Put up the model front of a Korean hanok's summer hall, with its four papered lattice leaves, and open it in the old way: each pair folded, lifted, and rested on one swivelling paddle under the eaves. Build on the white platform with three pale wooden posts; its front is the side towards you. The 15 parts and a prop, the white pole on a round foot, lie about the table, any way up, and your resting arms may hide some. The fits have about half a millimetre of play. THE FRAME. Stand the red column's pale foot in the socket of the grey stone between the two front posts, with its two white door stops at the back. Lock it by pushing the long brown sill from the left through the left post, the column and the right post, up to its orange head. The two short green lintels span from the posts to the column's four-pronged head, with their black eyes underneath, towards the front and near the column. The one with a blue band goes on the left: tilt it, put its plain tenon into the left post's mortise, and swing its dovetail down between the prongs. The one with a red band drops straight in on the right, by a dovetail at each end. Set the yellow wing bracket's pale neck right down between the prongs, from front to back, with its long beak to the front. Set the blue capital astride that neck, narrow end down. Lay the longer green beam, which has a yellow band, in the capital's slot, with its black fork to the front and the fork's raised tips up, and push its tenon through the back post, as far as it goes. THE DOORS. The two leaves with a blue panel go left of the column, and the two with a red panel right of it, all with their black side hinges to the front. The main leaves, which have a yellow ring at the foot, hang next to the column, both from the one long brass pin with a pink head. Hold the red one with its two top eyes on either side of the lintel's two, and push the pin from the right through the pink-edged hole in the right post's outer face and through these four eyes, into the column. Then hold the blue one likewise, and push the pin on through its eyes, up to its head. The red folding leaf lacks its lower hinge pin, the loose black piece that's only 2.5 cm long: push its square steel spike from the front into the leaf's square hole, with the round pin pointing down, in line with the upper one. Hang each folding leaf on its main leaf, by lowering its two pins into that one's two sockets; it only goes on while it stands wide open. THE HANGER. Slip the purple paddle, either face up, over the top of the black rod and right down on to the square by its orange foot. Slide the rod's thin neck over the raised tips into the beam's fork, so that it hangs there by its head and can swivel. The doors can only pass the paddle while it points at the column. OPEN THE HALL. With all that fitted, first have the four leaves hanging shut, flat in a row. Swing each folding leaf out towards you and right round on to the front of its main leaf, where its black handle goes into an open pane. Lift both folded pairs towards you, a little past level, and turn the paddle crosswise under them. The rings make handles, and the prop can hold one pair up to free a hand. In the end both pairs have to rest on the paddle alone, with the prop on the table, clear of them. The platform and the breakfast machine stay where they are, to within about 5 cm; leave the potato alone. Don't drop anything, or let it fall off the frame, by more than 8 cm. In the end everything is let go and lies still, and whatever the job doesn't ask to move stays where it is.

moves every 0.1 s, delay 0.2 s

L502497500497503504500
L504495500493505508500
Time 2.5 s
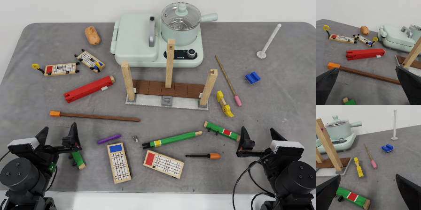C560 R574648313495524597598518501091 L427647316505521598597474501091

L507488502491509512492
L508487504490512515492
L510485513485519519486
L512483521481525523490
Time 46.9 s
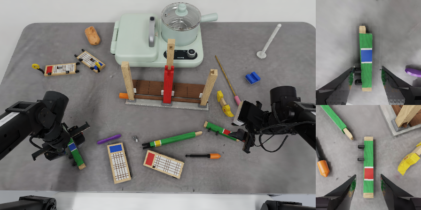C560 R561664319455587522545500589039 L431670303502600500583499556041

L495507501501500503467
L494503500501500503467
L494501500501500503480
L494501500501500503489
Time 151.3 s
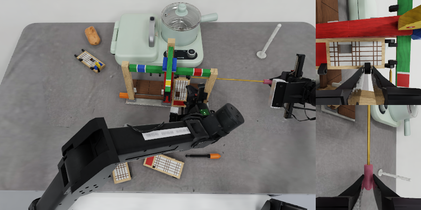C560 R585632345480569570506430571014 L526642346482525595503404526010

R488500501
R489500501
R489500502
R494500501
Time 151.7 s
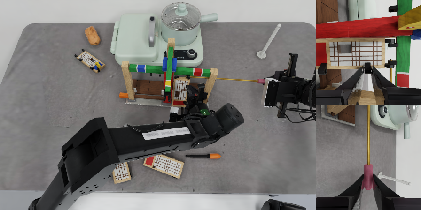C560 R580632345480569570506430571014 L525642346482525595503403526010

hold
hold
hold
R496500500
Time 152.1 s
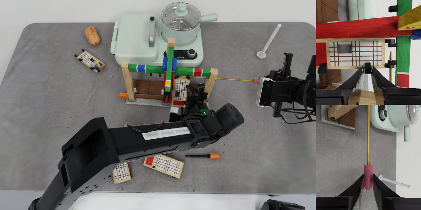C560 R578633346480569570506430571014 L525642346482525595503403526010

R491500501
R489500502500501501490
R489500501
R488500501
R487499501
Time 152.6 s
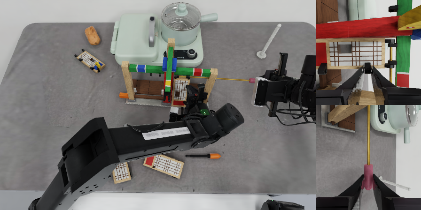C560 R575633346480569570507430571014 L525642346482525595503403526010

R487499502
R487500502
R487500502
R487500501
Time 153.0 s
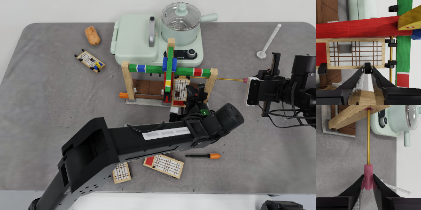C560 R570633346480569570506430571014 L525642346482525595503403526010

R492500501
R497499501
hold
hold
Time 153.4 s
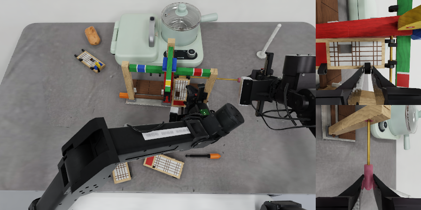C560 R567633346480569570507430571014 L525642346482525595503403526010

L502501504503500499490
L505503508506500499490
L504503508507500500490
L504503507507501499490
L503503506503502499490
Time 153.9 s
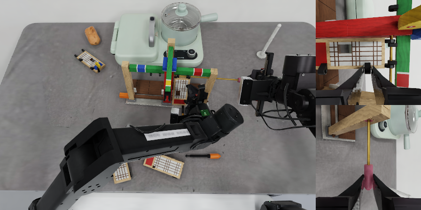C560 R567633346480569570507430571014 L526642347481519596502402519010

L503502505
L503502504499503500490
L503502504499503500490
L503503504499503500490
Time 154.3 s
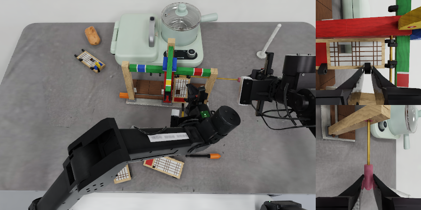C560 R567633347480569570507430571014 L526642348480515597502401516010

L503503503499503500490
L503502503
L503502504
L503503503
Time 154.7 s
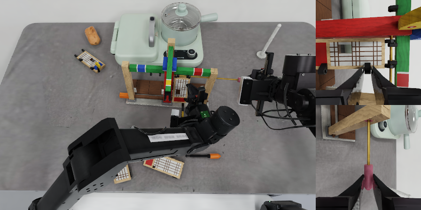C560 R567633347480569570507430571014 L526642348481515597502401515010

L503503503
L503503503
L503502504
L503502504
L502501502498502500514
L500501500498502500514
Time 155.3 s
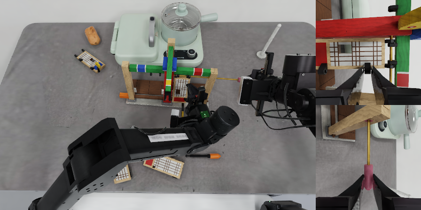C560 R567633347480569570507430571014 L526642348481515597502401515010

L499500500499502499511
L497497499
L500494488
L501492477
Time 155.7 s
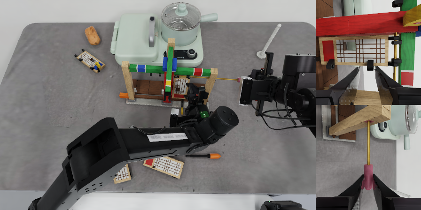C560 R567633346480569570507430571014 L527643348484517597502402517022

L505489467500500500500
L505488466499501499500
L508481461494507498500
L511472455490512496500
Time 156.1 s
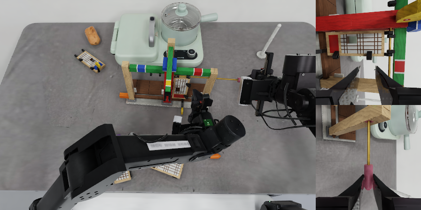C560 R567633346480569570507430571014 L530642338488519597503402519022

L499466448483515496500
L484467445477515498500
L459473456473509501500
L443480466472504503500
